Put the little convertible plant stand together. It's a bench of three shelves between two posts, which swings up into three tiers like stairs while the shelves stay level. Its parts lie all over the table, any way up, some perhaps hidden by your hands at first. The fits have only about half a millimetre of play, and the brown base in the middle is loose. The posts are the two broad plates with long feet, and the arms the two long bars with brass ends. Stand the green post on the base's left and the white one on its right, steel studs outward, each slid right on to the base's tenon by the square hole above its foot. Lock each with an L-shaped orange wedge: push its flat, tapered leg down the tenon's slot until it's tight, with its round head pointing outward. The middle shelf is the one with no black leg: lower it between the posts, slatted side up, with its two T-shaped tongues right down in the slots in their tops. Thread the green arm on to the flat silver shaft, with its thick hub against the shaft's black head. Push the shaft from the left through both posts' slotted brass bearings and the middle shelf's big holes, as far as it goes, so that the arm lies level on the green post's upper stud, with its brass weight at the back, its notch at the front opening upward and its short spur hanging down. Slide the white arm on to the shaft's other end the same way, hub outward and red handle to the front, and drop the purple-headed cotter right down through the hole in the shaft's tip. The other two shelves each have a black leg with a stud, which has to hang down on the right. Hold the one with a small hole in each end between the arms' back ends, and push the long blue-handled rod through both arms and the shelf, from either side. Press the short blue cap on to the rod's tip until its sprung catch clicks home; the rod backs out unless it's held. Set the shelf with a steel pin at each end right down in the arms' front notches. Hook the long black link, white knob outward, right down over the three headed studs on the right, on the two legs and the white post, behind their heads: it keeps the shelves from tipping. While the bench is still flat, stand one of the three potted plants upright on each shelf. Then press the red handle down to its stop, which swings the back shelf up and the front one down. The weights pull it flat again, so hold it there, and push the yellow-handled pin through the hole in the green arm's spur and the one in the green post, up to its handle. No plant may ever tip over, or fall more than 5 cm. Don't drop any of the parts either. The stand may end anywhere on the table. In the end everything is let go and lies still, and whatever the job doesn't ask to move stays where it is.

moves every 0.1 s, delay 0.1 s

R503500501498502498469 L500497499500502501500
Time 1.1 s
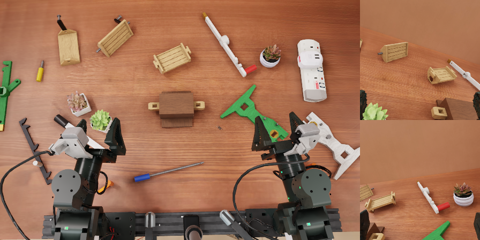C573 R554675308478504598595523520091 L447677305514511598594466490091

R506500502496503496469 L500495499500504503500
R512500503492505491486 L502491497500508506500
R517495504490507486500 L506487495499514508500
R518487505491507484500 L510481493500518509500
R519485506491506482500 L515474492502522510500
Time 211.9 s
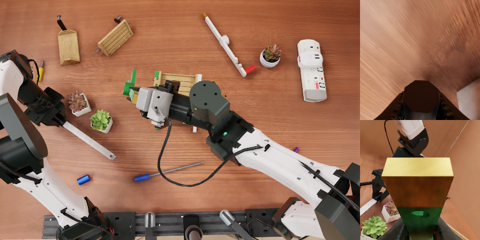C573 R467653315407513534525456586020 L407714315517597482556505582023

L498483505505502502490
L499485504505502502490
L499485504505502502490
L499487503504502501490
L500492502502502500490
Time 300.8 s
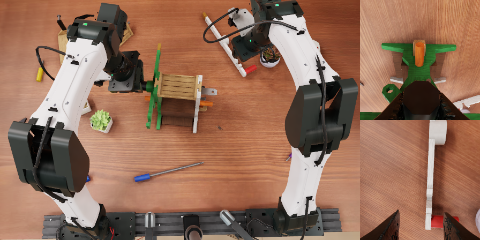C573 R540701364480596518587509548038 L470685330531595499511497599024

R495511513499502496500
R495508511501501497500
R494506511502501497500
R493507511502501497500
R492509510502500497500
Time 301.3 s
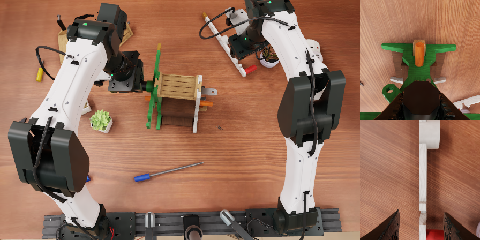C573 R540706367483597515588508546038 L470685330531595499511497599024

R493508510
R493506511
R496504510502500499500
R499501510502501500500
R498499509
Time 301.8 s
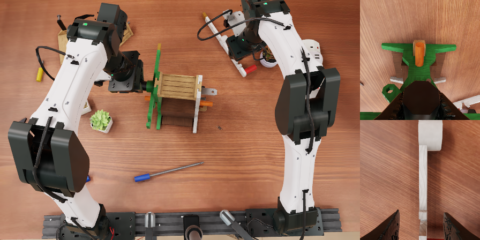C573 R540709367484598514588508546038 L470685330531595499511497599024

R499499508
R499499508
R499500507
R498499507
R498500507
R499500507
R500500505
R500500503
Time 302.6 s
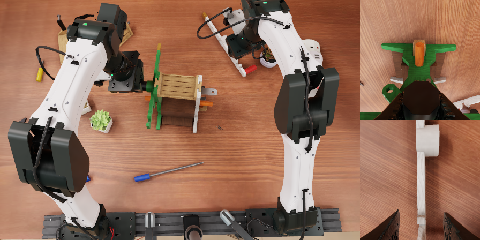C573 R539709369483597515589508545038 L470685330531595499511497599024

hold
hold
hold
hold
R498503500
R497506500
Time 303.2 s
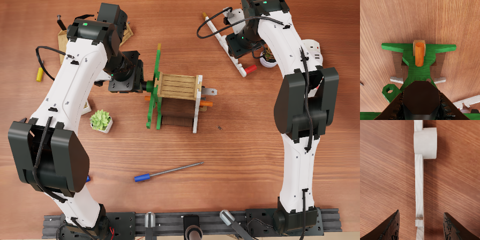C573 R539709370484597516589507545038 L470685330531595499511497599024

R496509499
R496512498
R495513496
R495514495497498500500
R495514495497498500500
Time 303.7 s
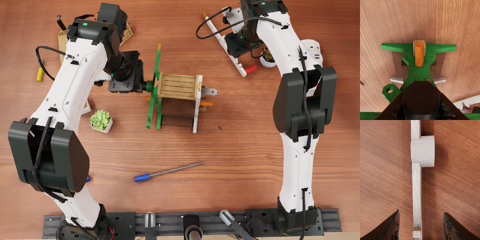C573 R539711372484597518589507545038 L470685330531595499511497599024

R495514495
R496514496
R496512495
R496513494
R496514494
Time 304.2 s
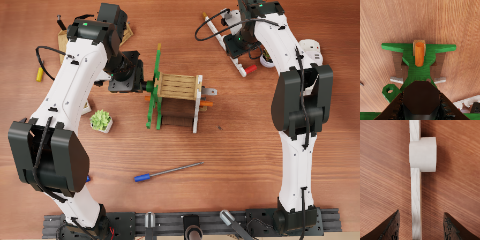C573 R538714373484597518589507545038 L470685330531595499511497599024

R496517493497499499500
R497517492497499499500
R497517491496499499500
R497518489496499499500
R498517490496499499500
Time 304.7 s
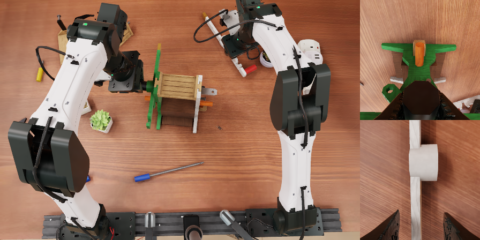C573 R537716374483597520589506546038 L470685330531595499511497599024

R498514489495499499500
R498512489495499499500
R498510489496499500500
R498508490496499500500
R498507490496499500500
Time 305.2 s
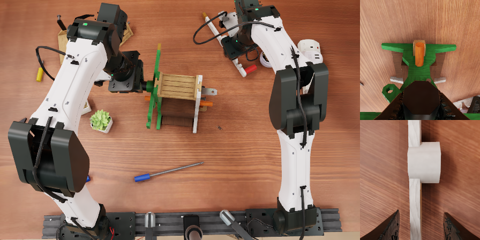C573 R537718374484597519589506546038 L470685330531595499511497599024

R499506491497499500500
R499506492
R500503495
hold
hold
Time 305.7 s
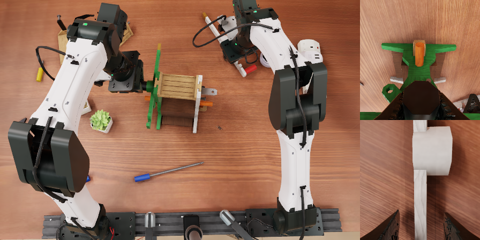C573 R537720371484597516589507546038 L470685330531595499511497599024

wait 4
R500499500500500500463
R500499500500500500463
R500499500500500500488
R500499500500500500494
R500499500500500500494
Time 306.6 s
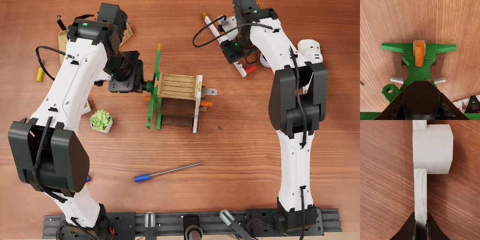C573 R537720371484597516589507546008 L470685330531595499511497599024

R500499500501500500494
hold
hold
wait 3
R500499500
R500489500
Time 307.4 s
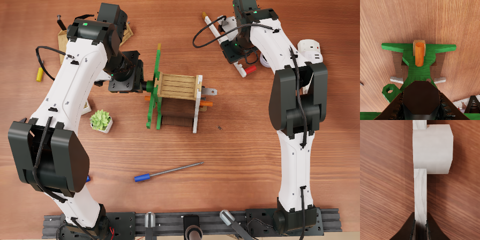C573 R537720371484597516589507546008 L470685330531595499511497599024

R500479500
R500469502
R499461507
R498464512505500501494
R497469516508500501494
